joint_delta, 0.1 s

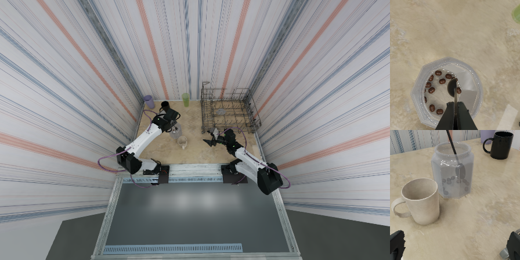R joints 26 53 18 15 -37 -12, 220 -87 178, 42 86 -28, 90 -44 -1, 80. L joints -33 77 72 -55 -26 -66, 311 192 231, 61 14 -78, 54 -79 28, 3. Camera -167 -2 954, 49 0 -87, -1 -100 -1

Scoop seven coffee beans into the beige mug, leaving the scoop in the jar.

R500500500500500500501 L504499481503515489497
